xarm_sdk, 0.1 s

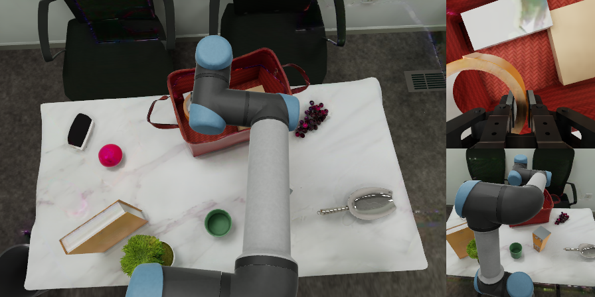R 594 5 218, 2 1 -100, -8 -100 -2, 11. Camera 205 34 1104, 28 -4 -96, -12 -99 1
arm.set_servo_cartesian([593.6, 5.3, 218.3, -179.1, -1.3, -4.5])
arm.set_gripper_position(113)

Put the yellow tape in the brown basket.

arm.set_servo_cartesian([597.1, -29.8, 132.8, -180.2, -0.4, -4.6])
arm.set_gripper_position(1)
